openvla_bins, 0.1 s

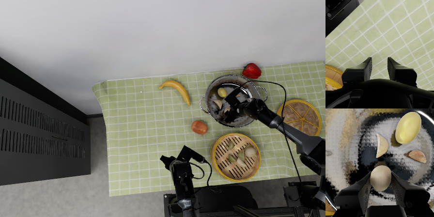R 333 20 1056, -13 10 99, 75 -64 16, 41. L 54 241 896, -2 18 98, -85 -52 8, 29. Camera 1058, 0 -26 -97

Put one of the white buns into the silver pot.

128 128 128 128 128 128 141 128 128 128 128 128 128 77
